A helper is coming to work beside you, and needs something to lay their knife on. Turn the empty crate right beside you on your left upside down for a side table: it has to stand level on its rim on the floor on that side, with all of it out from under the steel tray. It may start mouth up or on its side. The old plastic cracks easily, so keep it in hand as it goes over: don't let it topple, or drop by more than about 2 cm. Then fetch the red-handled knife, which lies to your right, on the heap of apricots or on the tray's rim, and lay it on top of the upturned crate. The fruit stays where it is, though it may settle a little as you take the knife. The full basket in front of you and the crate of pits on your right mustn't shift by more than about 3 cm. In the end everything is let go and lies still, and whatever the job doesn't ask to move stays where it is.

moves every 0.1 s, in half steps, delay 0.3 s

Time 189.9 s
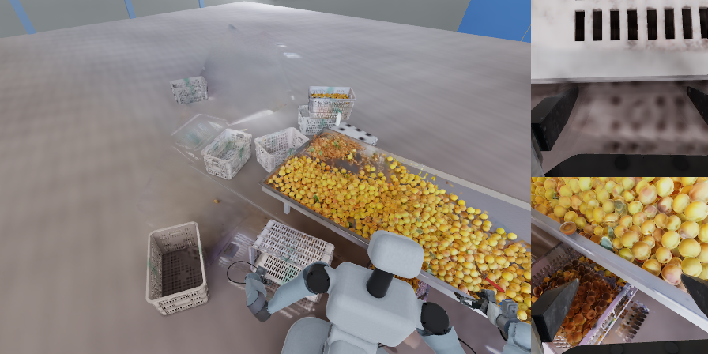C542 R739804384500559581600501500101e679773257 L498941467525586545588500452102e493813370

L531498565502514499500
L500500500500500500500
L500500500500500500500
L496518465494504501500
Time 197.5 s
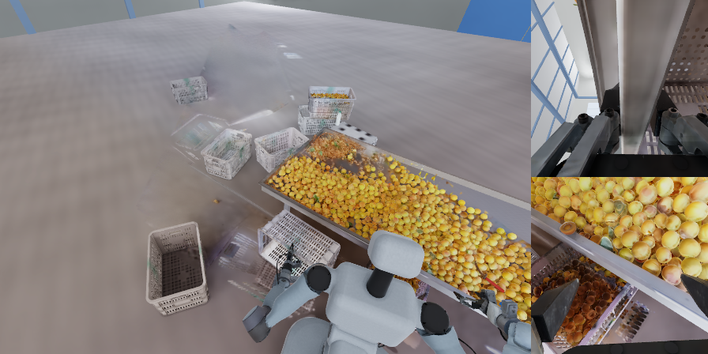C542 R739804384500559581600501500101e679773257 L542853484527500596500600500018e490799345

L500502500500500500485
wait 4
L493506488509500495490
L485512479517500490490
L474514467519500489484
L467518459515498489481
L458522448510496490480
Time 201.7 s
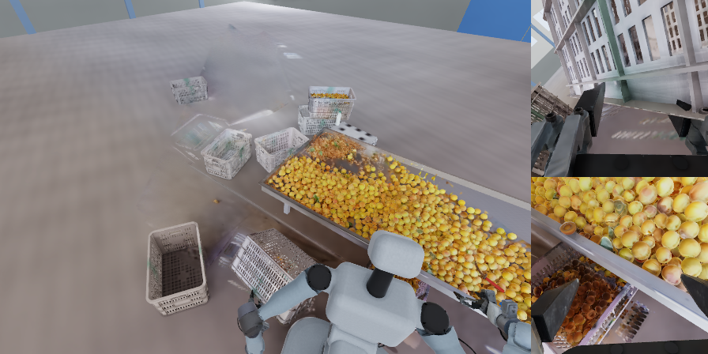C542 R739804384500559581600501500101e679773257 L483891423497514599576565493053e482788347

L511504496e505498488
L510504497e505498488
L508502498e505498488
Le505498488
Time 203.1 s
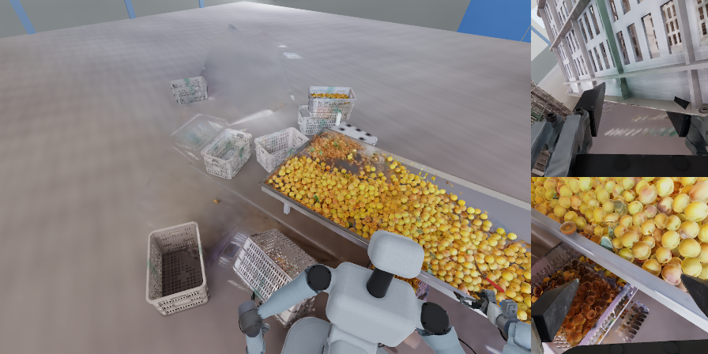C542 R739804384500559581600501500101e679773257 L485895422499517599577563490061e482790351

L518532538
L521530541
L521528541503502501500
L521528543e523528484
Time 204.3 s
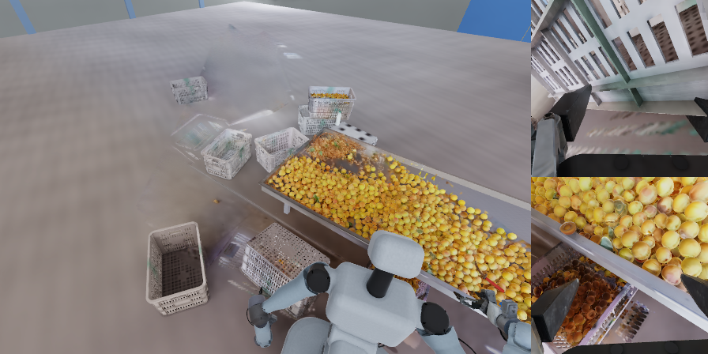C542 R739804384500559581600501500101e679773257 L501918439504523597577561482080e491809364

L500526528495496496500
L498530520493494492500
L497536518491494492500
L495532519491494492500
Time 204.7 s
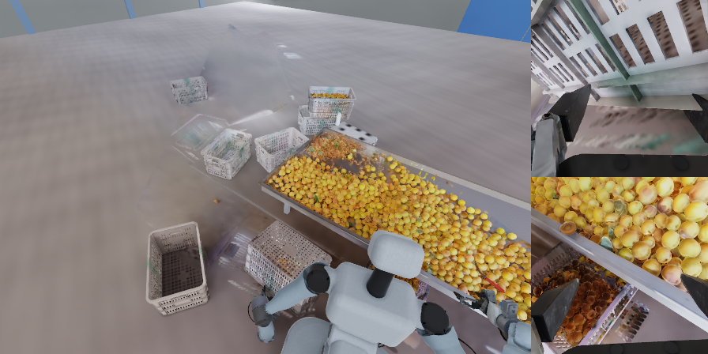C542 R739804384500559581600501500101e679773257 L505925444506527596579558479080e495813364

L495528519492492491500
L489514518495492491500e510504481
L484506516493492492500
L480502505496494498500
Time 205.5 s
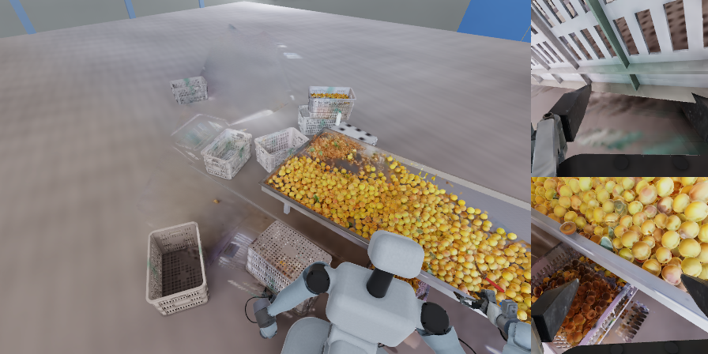C542 R739804384500559581600501500101e679773257 L508935446507537592586545476080e497816362

L473500477
L464496466501494502500
L459492457
L461492472501494502500
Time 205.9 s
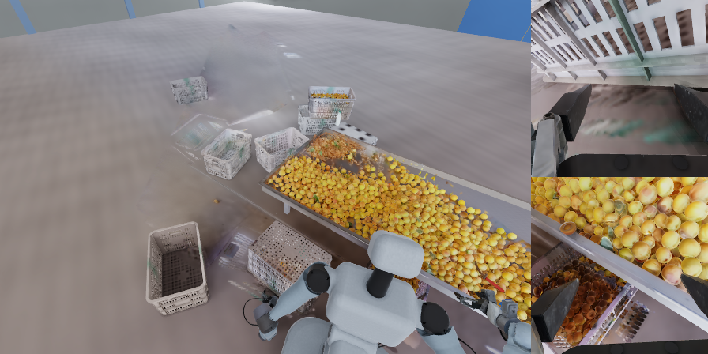C542 R739804384500559581600501500101e679773257 L507935443507538592586545475080e500816356

L469494495505494501500
L482496508
L482498506
L482498506
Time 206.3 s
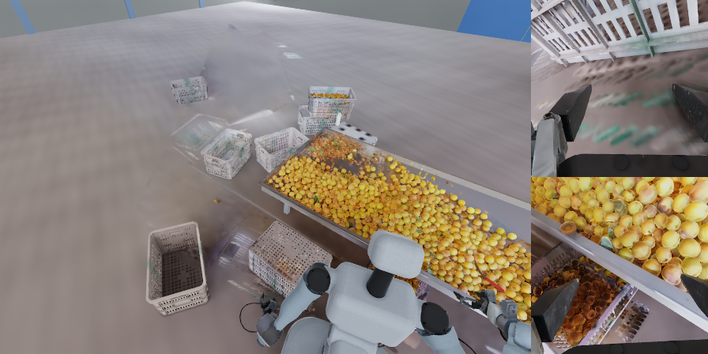C542 R739804384500559581600501500101e679773257 L504934435505540592585546475080e504815345

L484498505
L486498504
L490498503
L493500504
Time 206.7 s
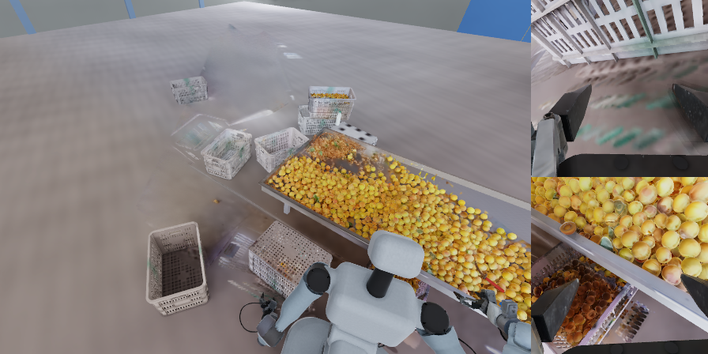C542 R739804384500559581600501500101e679773257 L503934436504539592586546477080e505815345

L497500502
Le491496508
L503502498e489496509
L503502498e489496509
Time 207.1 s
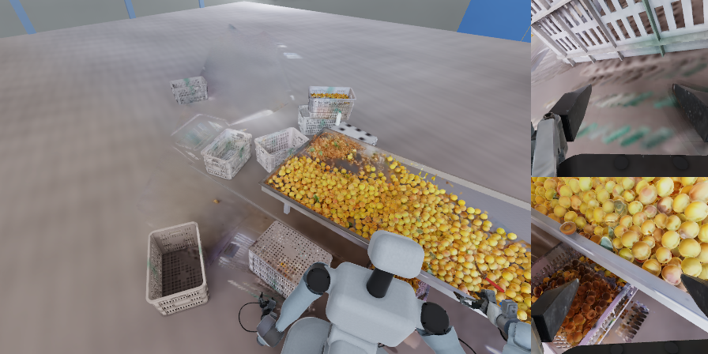C542 R739804384500559581600501500101e679773257 L501934436503539592585547478080e505816344

Le489496509
Le489496509
Le487494510
Le487494510
Le487494510
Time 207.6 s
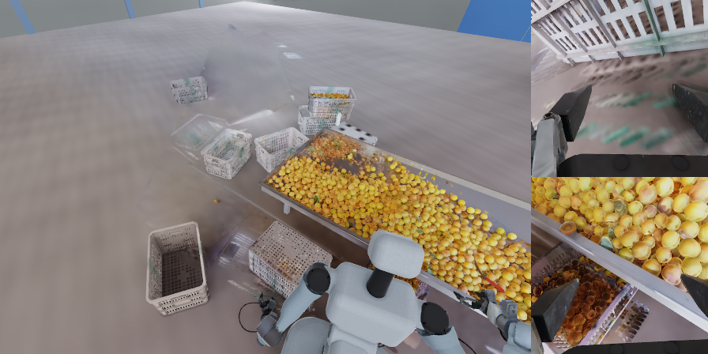C542 R739804384500559581600501500101e680773257 L501934436503539592585547478080e506816344

R543496507497488495460 L491476480500500500500
R587492514494476490460 L481454460
R616492513492474486460e625434548 L475434452
R619498509490476487471e614436556 L474424464
R619502509490476487483 L480412477
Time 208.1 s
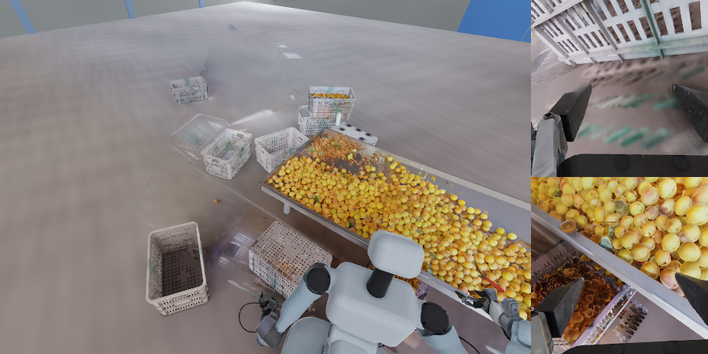C542 R743803386495560580600498507083e686771259 L501931434503539592586547478080e504813342

R620500511490476487492 L480406482
R621504508490476487500 L483396487
R620504511493476488500 L482388489
R619512509493476488500 L485382497
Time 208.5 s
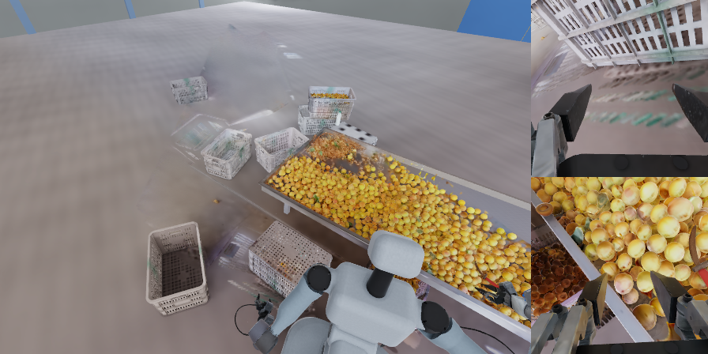C542 R764802389485566574595490528045e709760272 L496917427502539592585547478080e496798334

R619518509490476487500 L485382502e476392475
R620524507490478487500 L496426505e494438478
R620526507492484482500 L499472503
R572524500493492492500
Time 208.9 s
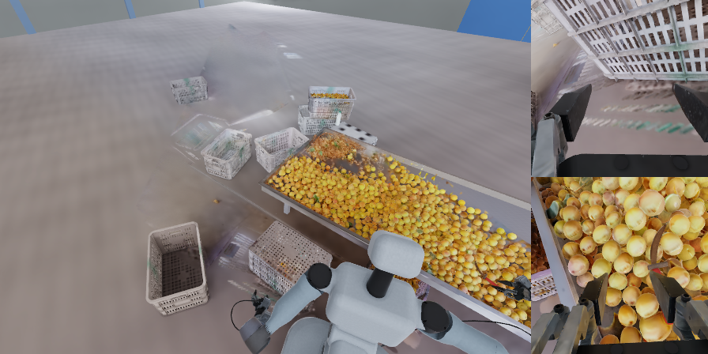C542 R786803393477571566586483548045e727754293 L492895425502539592585547478080e489779329

R534504487495496503500e513414578
R517502481493498504500e504430551
R521496476493500500500e502450531
R522494474494502497500e499476510
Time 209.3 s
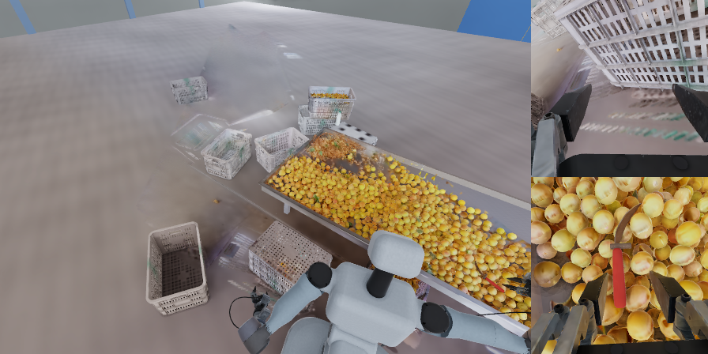C542 R801807397475575562578478558045e737746315 L491889426503539592585547478080e488773327

R511502482
hold
Re500508493
Re500512488
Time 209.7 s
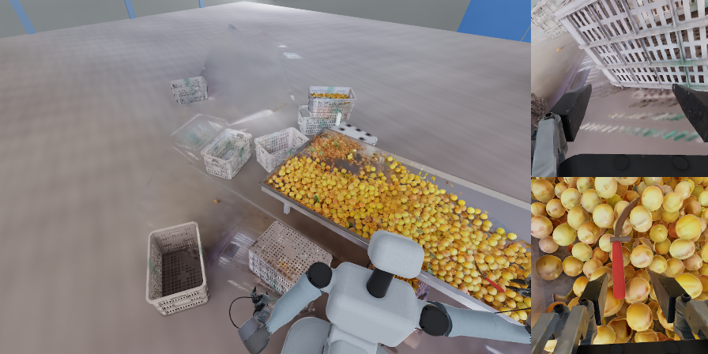C542 R803807395475576560578479559045e737738321 L491889426503539592585547478080e488773327

Re499514487
Re499514487
Re499514487
R488522512500500500487
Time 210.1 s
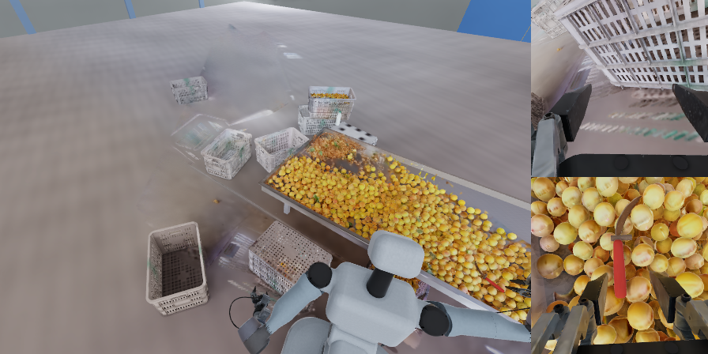C542 R804807394475576559578480559045e737737322 L491889426503539592585547478080e488773327

R477544525500500500487
R469550527499500503490
R475544524
R483536519
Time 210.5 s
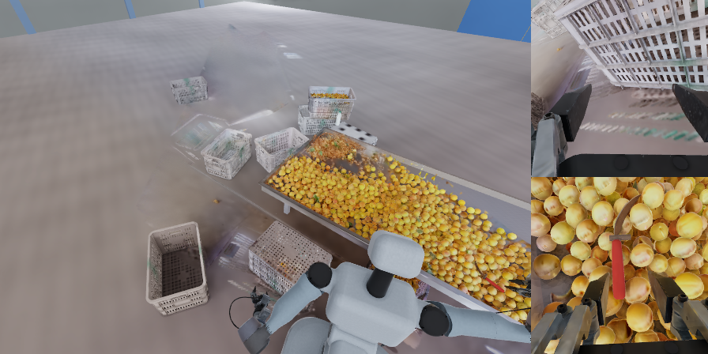C542 R803809396476576560578479559038e737737321 L491889426503539592585547478080e488772327

R486534513
R490530510
R493526511
R495522507
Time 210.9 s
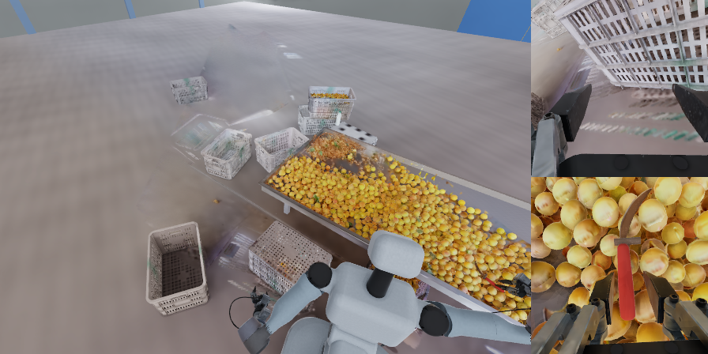C542 R799817400475576560579480558031e737738320 L491889426503539592585547478080e488772327

R497516506
R499508505
R500502504
hold
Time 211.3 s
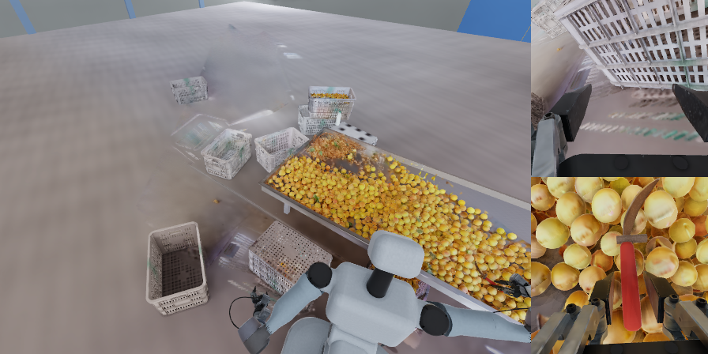C542 R798822402475576560579480559031e738739322 L491889426503539592585547478080e488772327

hold
hold
R498500501500500500468
R500500500500500500468
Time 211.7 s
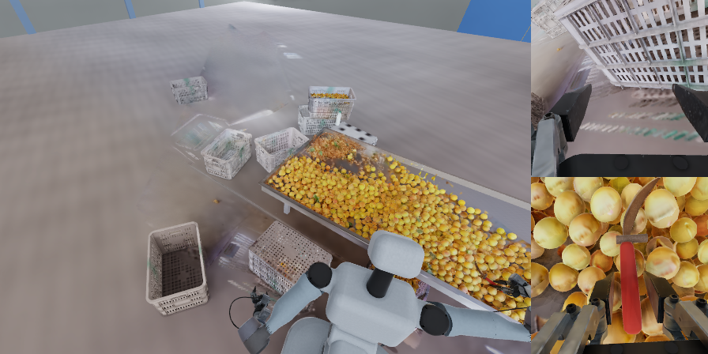C542 R798822402475576560579480559031e738739322 L491889426503539592585547478080e488772327

R500500500500500500478
R500502500500500500484
R500502500500500500484
R500500500500500500484
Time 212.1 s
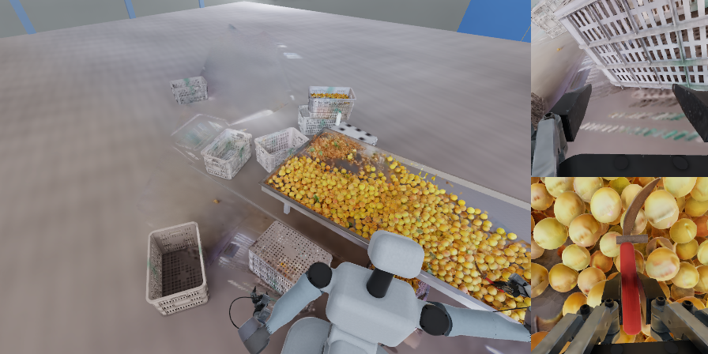C542 R798822402475576560578480559016e738739322 L491889426503539592585547478080e488772327

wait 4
R499482498
R498464497
R495448499
R491446496
R466436506
R444426514
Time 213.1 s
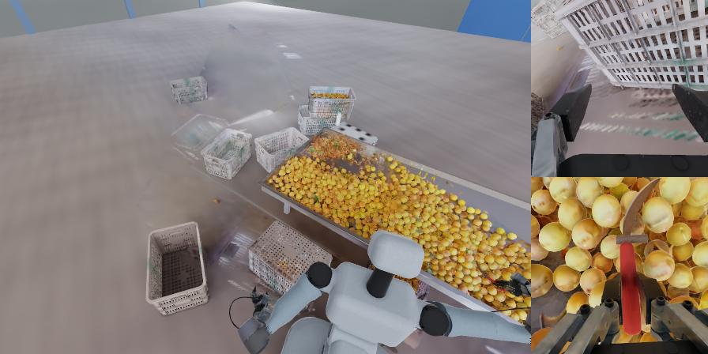C542 R798818401475577559578480559016e737739319 L491889426503539592585547478080e488772327

R412426532505498501490
R397434542507496500490
R380450556510492501490e483626466
R382454555509488499490
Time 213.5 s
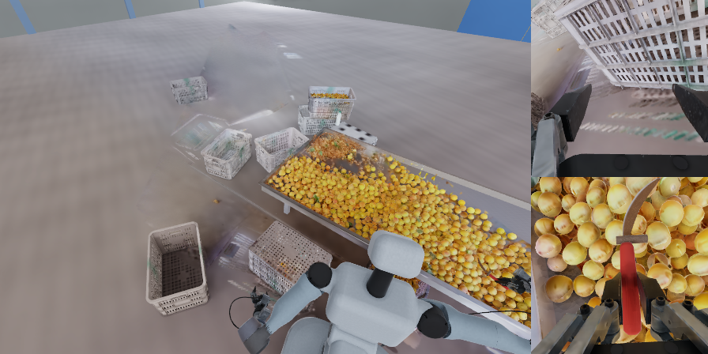C542 R792808400476579557580482558016e734743308 L491889426503539592585547478080e488772327

R376484542497488499490
R365498542496490500490
R354494548497488499490
R350494553497488499490e498484489
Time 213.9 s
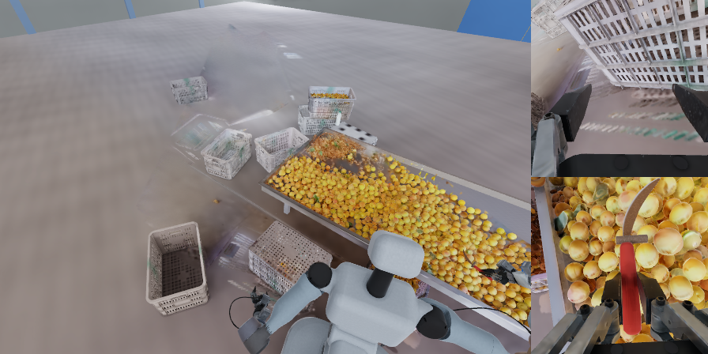C542 R770800408474577558578481560016e731764300 L491889426503539592585547478080e488772327

R346496553496488500490e503462494
R347502547495488499490
R347502547496488500490
R346504546494490501490
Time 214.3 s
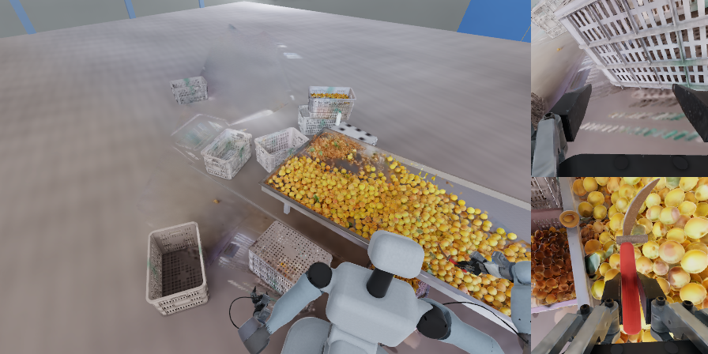C542 R743799418470578554574483565016e730765298 L491889426503539592585547478080e488772327

R349504546495490499490
R348504545495488499490
R350508541493488500490
R355512538493490500490
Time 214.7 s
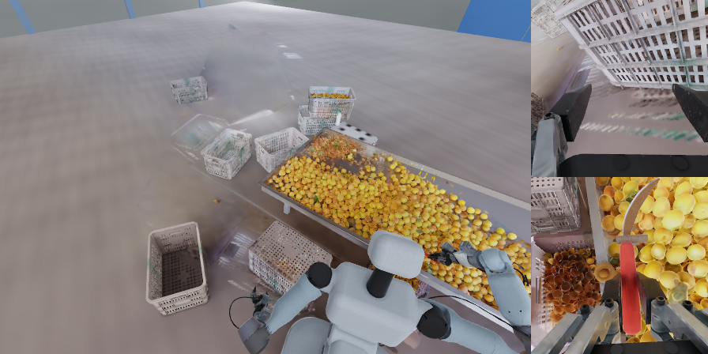C542 R713799429467579551571486569016e733754303 L491889426503539592585547478080e488772327

R357518537493490500490e500396604
R357522537493488500490
R360536538493486500490
R361546539493486500490
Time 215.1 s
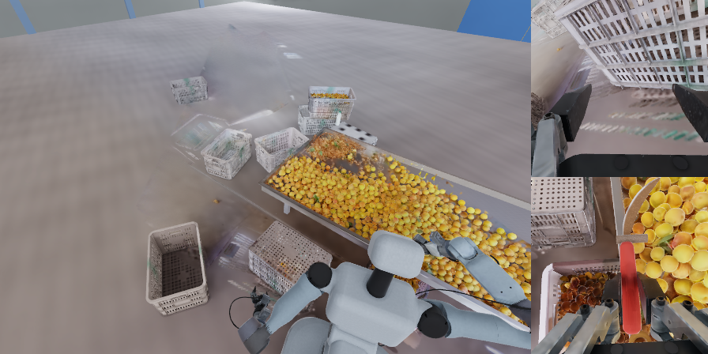C542 R683799439463581546566488574016e735731318 L491889426503539592585547478080e488772327

R362560537493488500490e455434658
R364564537494488501490e441448661
R372572535493490500490
R375572536494490501490
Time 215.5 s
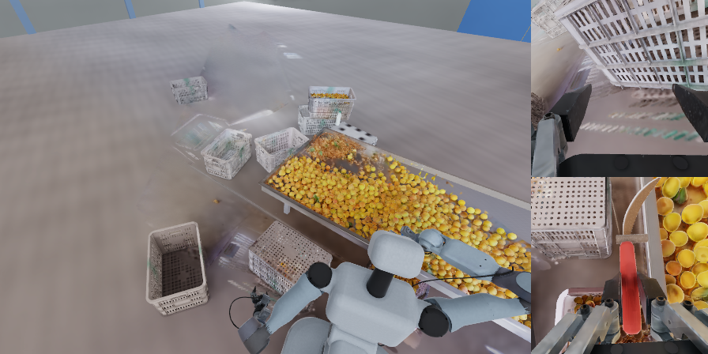C542 R655806448460583539560492579016e731716346 L491889426503539592585547478080e488772327

R371572533496490500490
R374574534496492500490e417526636
R374580530497492502490e412542627
R379588531497494502490
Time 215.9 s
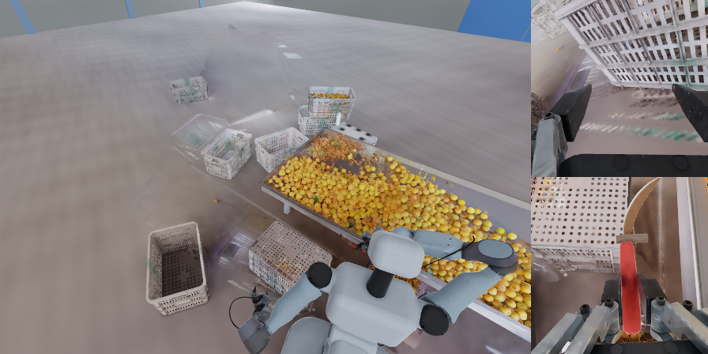C542 R629820455457584533554495584016e718711377 L491889426503539592585547478080e488772327

R383596529495494503490
R384596528497494502490
R402590527497496502490e439610570
R413582521497496502490e451614551
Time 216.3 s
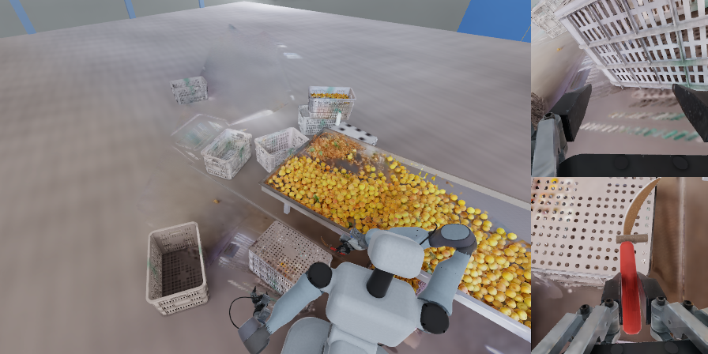C542 R603837460455585528549498587016e701721402 L491889426503539592585547478080e488772327

R429570518
R435562512
R453552511e485598511
R463548508
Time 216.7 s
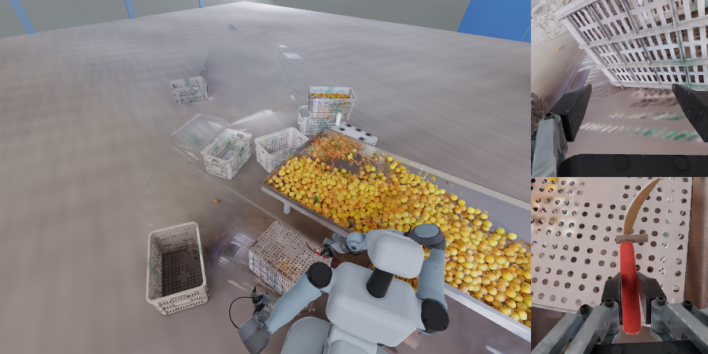C542 R584855464453585524546500589016e689741416 L491889426503539592585547478080e488772327

R475538505
R485532502
R492524502
R496520500
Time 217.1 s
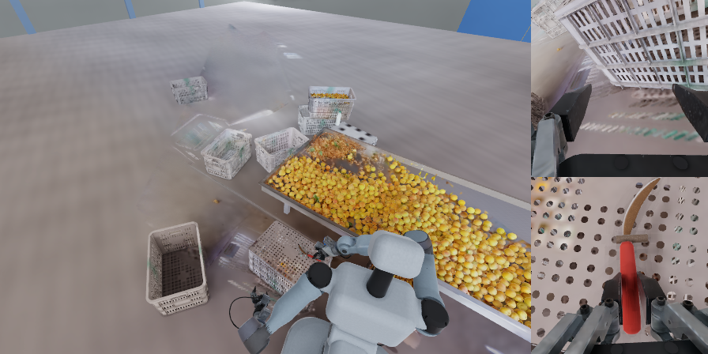C542 R575866466453585524545500589016e684758419 L491889426503539592585547478080e488772327

R498510501
R498504501
hold
hold
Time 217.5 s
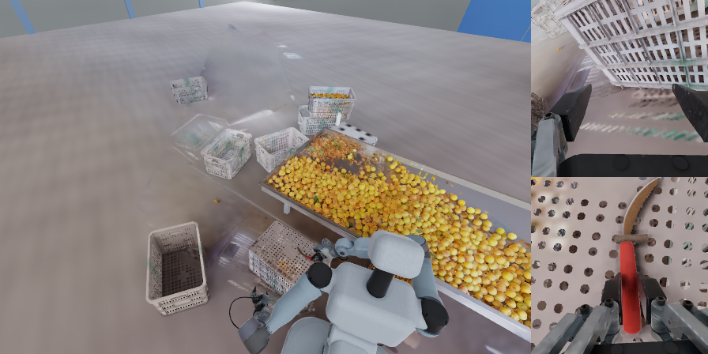C542 R574870466453585524546500589016e684766418 L491889426503539592585547478080e488772327

hold
hold
R500500500500500500520
R500500500500500500520
R500500500500500500517
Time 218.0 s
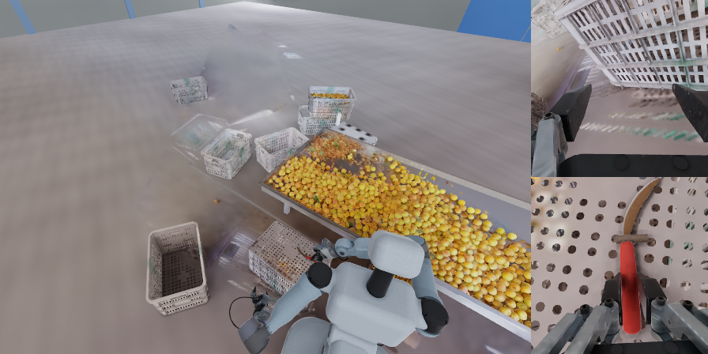C542 R574871466453585524546500589016e684767418 L491889426503539592585547478080e488772327

R500500500500500500506
hold
hold
hold
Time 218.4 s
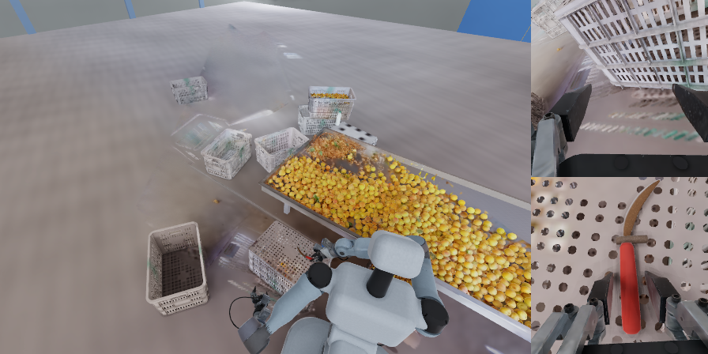C542 R574871466453585524546500589034e684766418 L491889426503539592585547478080e488772327

R505480497
R510460494
R518438494e515428503
R520428491e516412500
R531412489
R536402482
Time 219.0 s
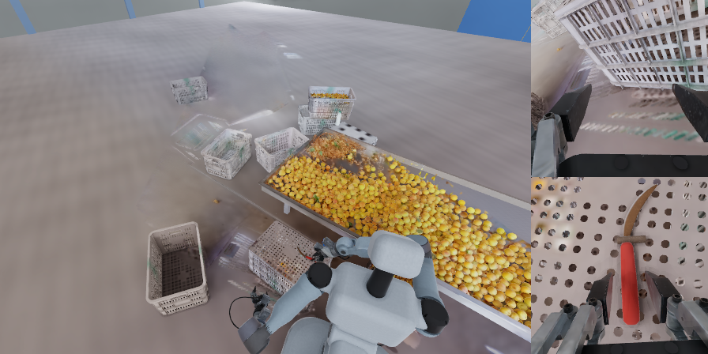C542 R575866465453585523546501589035e687763417 L491889426503539592585547478080e488772327

R519434489
R504476495e502472496
R500502496e494486501
hold
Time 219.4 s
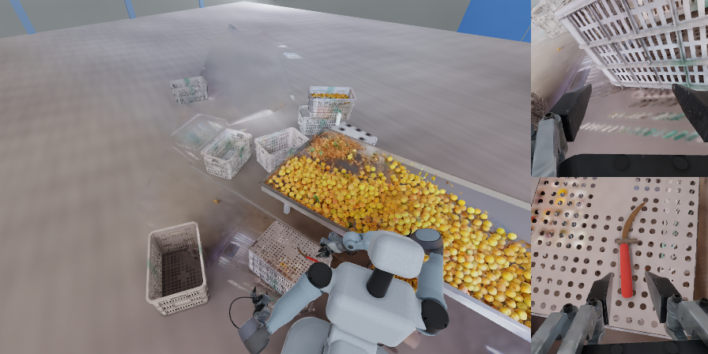C542 R581849463453585524546501589035e692748415 L491889426503539592585547478080e488772327

hold
hold
hold
hold
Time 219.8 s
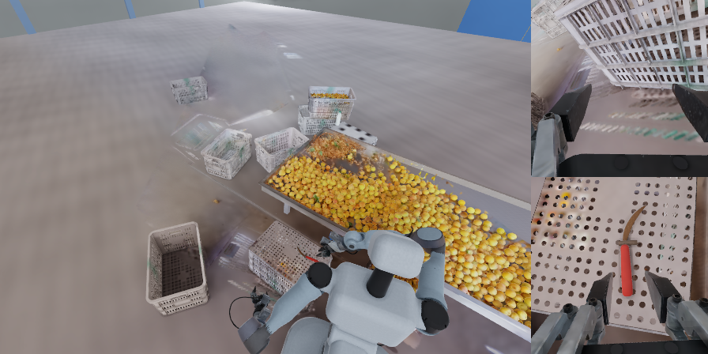C542 R581848463453585524546500589035e692745415 L491889426503539592585547478080e488772327

hold
hold
hold
hold
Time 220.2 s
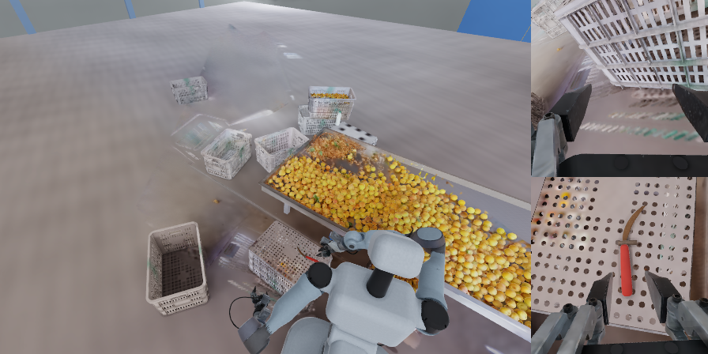C542 R581848463453585524546500589035e692745415 L491889426503539592585547478080e488772327

hold
hold
hold
hold
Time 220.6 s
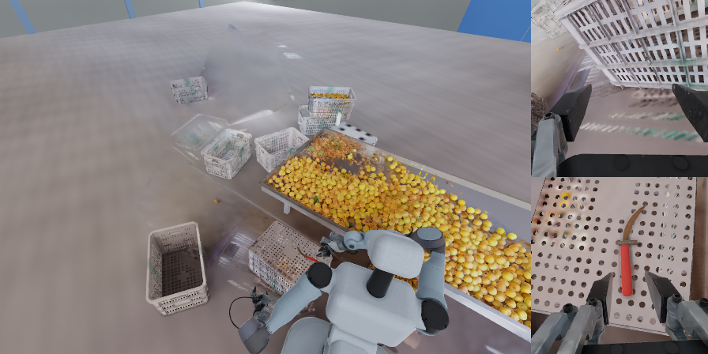C542 R581848463453585524546500589035e692745415 L491889426503539592585547478080e488772327

hold
hold
hold
hold
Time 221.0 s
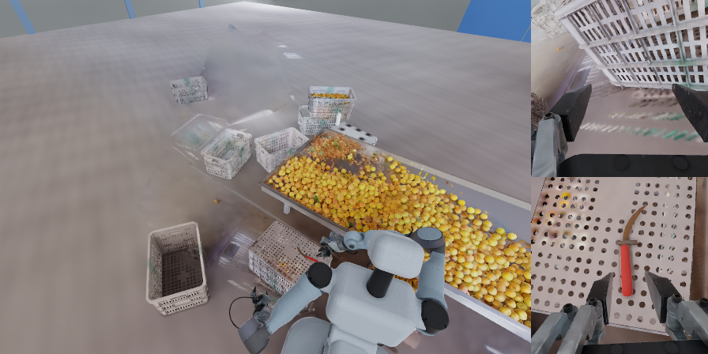C542 R581848463453585524546500589035e692745415 L491889426503539592585547478080e488772327

done
